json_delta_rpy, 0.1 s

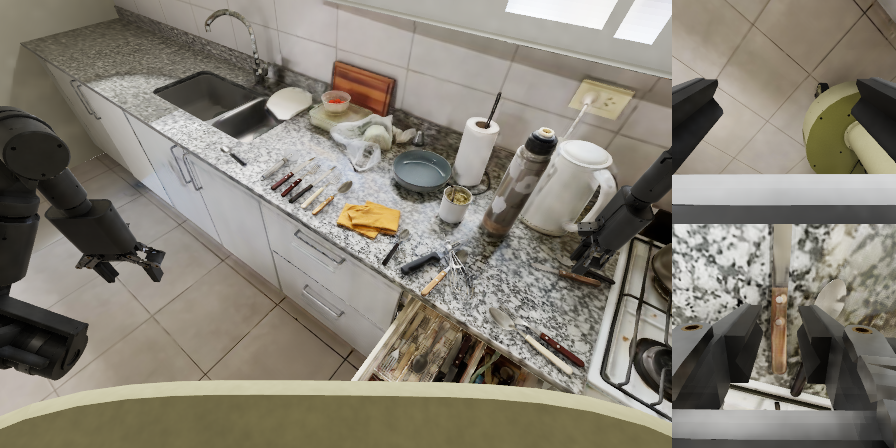R 559 -572 58, 0 -1 -100, 93 -36 0, 24. L 466 411 124, -2 -1 -100, 2 -100 1, 78. Base. Camera 117 -1 688, 66 1 -75, 1 -100 0

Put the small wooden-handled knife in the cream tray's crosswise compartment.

{"right": {"position": {"x": 1.2, "y": 0.3, "z": -2.5}, "rotation": {"roll": 0.2, "pitch": -0.2, "yaw": 0.0}, "grip": 0.34}}
